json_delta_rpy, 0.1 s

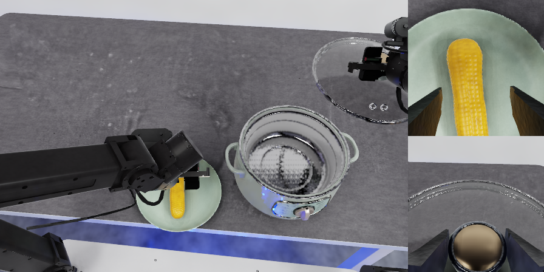R 400 -304 298, 86 3 -51, 3 -100 0, 45. L 219 90 88, 46 -11 -88, 4 -99 15, 53. Camera -132 1 767, 56 4 -83, 8 -100 1

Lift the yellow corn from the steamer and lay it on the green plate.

{"right": {"position": {"x": -14.6, "y": 18.1, "z": 0.2}, "rotation": {"roll": -0.2, "pitch": -0.1, "yaw": 3.1}, "grip": 0.02}, "left": {"position": {"x": -3.7, "y": 5.3, "z": 13.5}, "rotation": {"roll": 0.1, "pitch": 0.1, "yaw": 0.0}, "grip": 0.61}}
